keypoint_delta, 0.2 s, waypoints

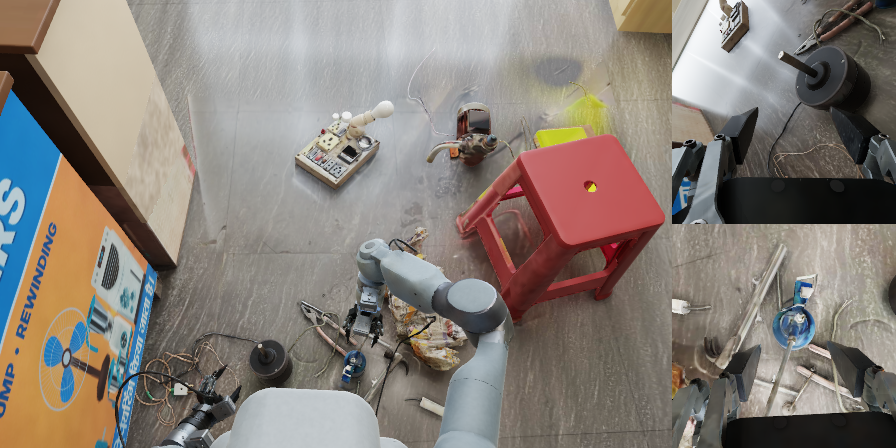R 91 1417 361, -9 88 -46, -98 0 21, 66. L -248 1366 257, 35 54 76, 48 60 -64, 69. Camera 1560, 1 89 46, 100 -2 0

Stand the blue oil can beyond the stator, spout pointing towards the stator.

R500500500496500501504500499 L500500500502503497498497503
